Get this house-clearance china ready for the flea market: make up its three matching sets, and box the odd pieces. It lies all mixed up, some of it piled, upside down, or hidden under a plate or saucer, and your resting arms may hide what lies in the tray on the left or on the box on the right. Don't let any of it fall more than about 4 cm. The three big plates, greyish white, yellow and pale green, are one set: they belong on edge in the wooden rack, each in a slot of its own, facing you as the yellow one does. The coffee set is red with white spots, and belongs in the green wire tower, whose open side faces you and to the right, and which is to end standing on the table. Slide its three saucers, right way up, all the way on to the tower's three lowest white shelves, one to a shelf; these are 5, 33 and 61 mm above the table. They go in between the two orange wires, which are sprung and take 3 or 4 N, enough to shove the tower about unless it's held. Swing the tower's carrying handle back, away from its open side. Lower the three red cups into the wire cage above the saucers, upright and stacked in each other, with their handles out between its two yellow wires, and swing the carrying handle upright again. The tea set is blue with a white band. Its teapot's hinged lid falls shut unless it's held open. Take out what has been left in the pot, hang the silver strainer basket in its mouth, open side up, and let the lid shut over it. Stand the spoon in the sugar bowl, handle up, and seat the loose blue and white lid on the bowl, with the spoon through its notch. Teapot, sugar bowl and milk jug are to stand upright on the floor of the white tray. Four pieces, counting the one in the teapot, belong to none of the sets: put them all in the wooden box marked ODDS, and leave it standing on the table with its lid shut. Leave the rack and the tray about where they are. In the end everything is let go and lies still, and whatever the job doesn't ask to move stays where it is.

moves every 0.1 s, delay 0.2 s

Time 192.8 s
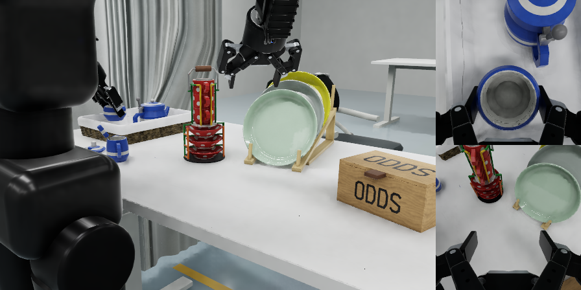C515 R518527460489576564598499518086e535442369 L424564569535586537430498572069e372472506

L503514498
L503506499500500499514
L502502499500500500514
L501501500500500500513
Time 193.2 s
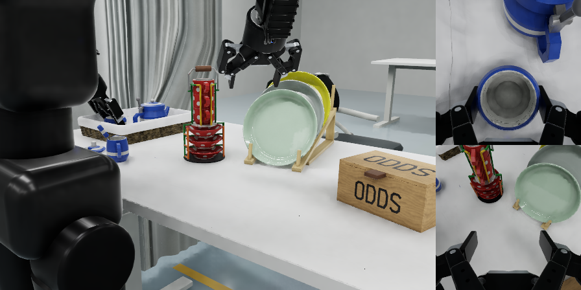C515 R518527460489576564598499518086e535442369 L424571569535586536430498571069e377476506

hold
hold
hold
hold
